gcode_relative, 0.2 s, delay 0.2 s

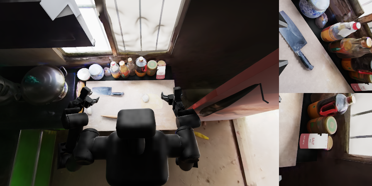R 360 -231 254, 80 11 -58, 13 -99 -1, 107. L 334 309 257, 57 -33 -75, -60 -80 -10, 56. Camera 39 -22 1264, 29 1 -96, -2 -100 -1

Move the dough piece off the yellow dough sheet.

T2 G91 G1 X-6.8 Y-5.0 Z0.2 A4.0 B3.0 C-5.8 S54.4
